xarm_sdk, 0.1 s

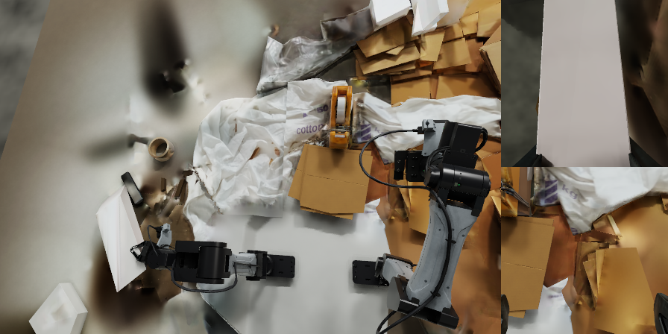R 267 -233 332, 47 1 -88, 0 -100 0, 98. L 14 610 131, 11 97 -23, -20 -20 -96, 42. Camera 7 -14 1122, 29 24 -93, 7 -97 -23
right.set_servo_cartesian([267.4, -233.2, 331.8, -179.8, -27.8, 0.1])
right.set_gripper_position(850)
left.set_servo_cartesian([14.3, 609.8, 131.1, -103.4, 9.9, -9.0])
left.set_gripper_position(365)

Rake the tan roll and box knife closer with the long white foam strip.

right.set_servo_cartesian([267.5, -233.2, 332.1, -179.8, -27.8, 0.1])
left.set_servo_cartesian([23.5, 608.5, 174.9, -98.2, 6.0, -7.7])
left.set_gripper_position(0)
